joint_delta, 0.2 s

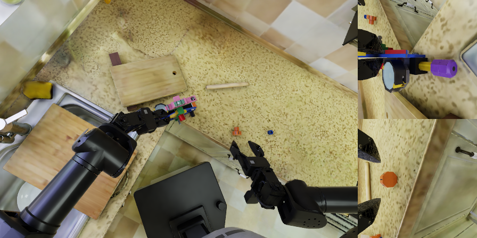R joints 18 -75 45 -145 111 16 79, 278 -294 60, 65 -26 -71, 37 93 0, 67. L joints -74 37 -90 -88 -133 -24 36, 483 -29 83, 3 -70 -71, 100 3 1, 6. Camera 363 79 799, 13 -20 -97, -36 -92 14

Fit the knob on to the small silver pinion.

R490508496518487493486494 L500500500500500500500494
